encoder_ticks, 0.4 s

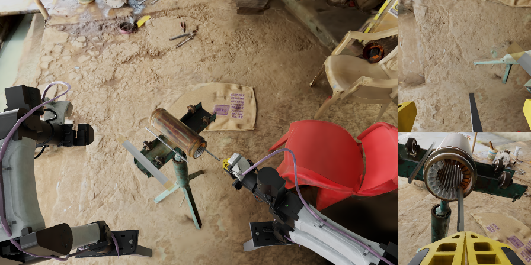R joints 42 36 11 10 1 -13, 214 -123 865, 73 64 -24, 68 -70 22, 0. L joints 13 78 97 -84 5 11, 272 357 992, 42 0 -91, 1 -100 0, 94. Camera -92 -19 1583, 52 -2 -86, -6 -100 -1
2520,2454,2174,2166,2054,1898,0,2192,2937,3148,1089,2105,2170,94

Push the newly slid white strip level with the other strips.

2523,2458,2165,2152,2053,1907,0,2192,2937,3148,1089,2105,2170,94
